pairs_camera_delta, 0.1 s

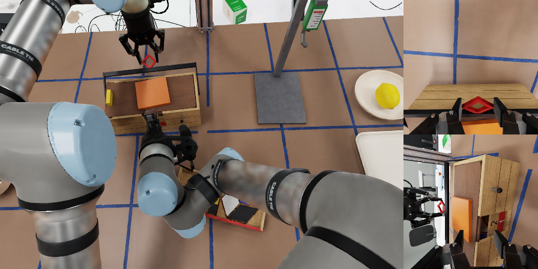R -133 -40 750, -15 -52 84, 15 83 54, 50. L -172 -242 846, 7 61 79, 99 -11 0, 51. Camera 798, -5 -42 -91

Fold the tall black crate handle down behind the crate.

R: position x=+0 y=+0 z=+0 grip=-1 | L: position x=+0 y=+2 z=+21 rotation rx=+3.6 ry=-0.3 rz=+0.0 grip=-40
